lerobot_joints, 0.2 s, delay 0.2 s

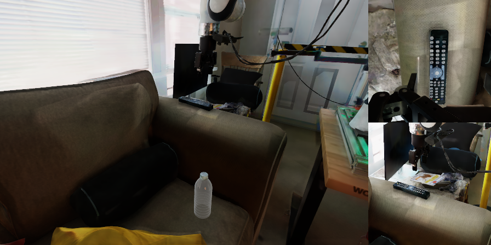R joints 8 24 -6 -110 4 135 4, 630 21 316, 2 0 -100, 7 100 0, 88. Camera 236 793 469, 50 -76 -42, -83 -56 1
{"j1.pos": 7.7, "j2.pos": 23.6, "j3.pos": -6.2, "j4.pos": -110.0, "j5.pos": 4.1, "j6.pos": 135.4, "j7.pos": 4.3, "grip.pos": 100}

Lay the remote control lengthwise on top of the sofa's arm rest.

{"j1.pos": 9.1, "j2.pos": 23.0, "j3.pos": -7.5, "j4.pos": -111.0, "j5.pos": 3.7, "j6.pos": 134.9, "j7.pos": 4.9, "grip.pos": 100}
